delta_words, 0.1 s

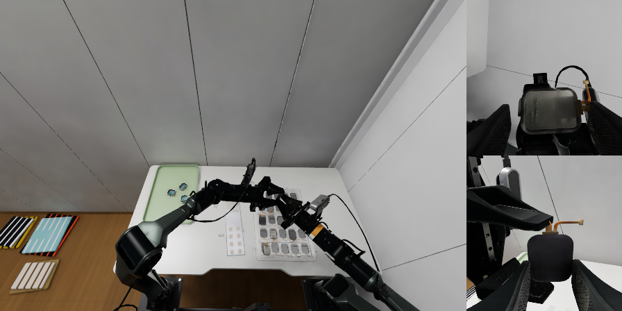R 179 611 320, -64 3 77, 73 32 60, 33. L 166 600 327, 97 25 6, 23 -95 20, 59. Camera 977, 1 76 65, 100 -1 0

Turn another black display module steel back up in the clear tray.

R right 0 tipaway 0 close 7 L right 1 down 1 away 1 tipaway 0 open 1
